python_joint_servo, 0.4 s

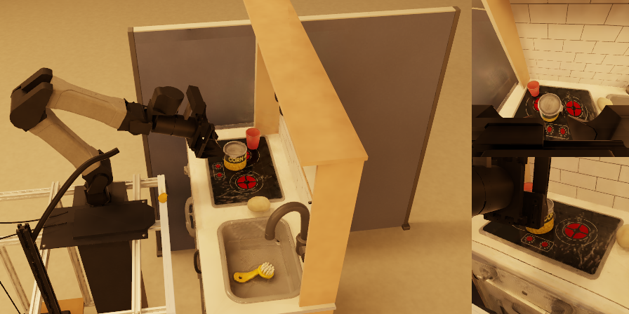R joints 8 60 28 10 1 0, 335 42 148, 92 11 -38, 12 -99 1, 74. Camera 229 -1079 1074, 11 75 -65, 99 -14 0
arm.servo_j([0.132, 1.050, 0.489, 0.174, 0.014, -0.006])
arm.gripper.move(0.074)

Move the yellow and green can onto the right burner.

arm.servo_j([0.130, 1.266, 0.485, 0.374, 0.011, -0.007])
